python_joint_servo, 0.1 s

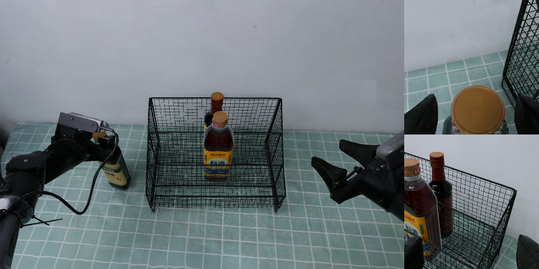R joints 3 56 -48 61 29 -70, 312 -171 342, 80 50 -33, 55 -84 4, 65. L joints 19 84 -55 -72 33 86, 415 324 231, 80 -22 -55, -27 -96 0, 53. Camera 4 59 794, 61 3 -79, 4 -100 0
right.servo_j([0.050, 0.982, -0.839, 1.071, 0.513, -1.226])
right.gripper.move(0.065)
left.servo_j([0.330, 1.474, -0.962, -1.251, 0.582, 1.506])
left.gripper.move(0.053)

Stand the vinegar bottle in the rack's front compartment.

right.servo_j([0.039, 0.999, -0.811, 1.087, 0.583, -1.235])
right.gripper.move(0.066)
left.gripper.move(0.051)
